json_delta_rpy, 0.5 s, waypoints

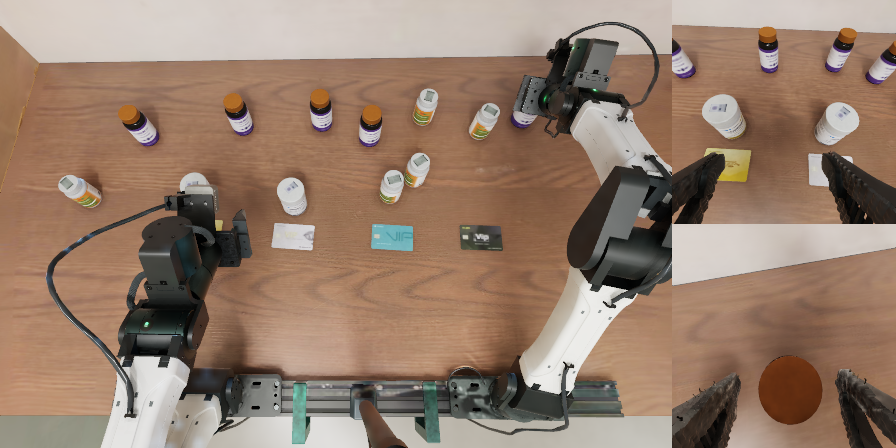R 587 -373 96, 66 -13 -74, -20 -98 0, 70. L 288 248 174, 81 0 -58, 0 -100 0, 69. Camera 63 39 788, 33 2 -94, 0 -100 -2

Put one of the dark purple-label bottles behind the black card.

{"right": {"position": {"x": 5.1, "y": -0.5, "z": 2.9}, "rotation": {"roll": 0.0, "pitch": -1.3, "yaw": 0.2}, "grip": 0.74}, "left": {"position": {"x": 0.0, "y": 0.1, "z": 0.2}}}
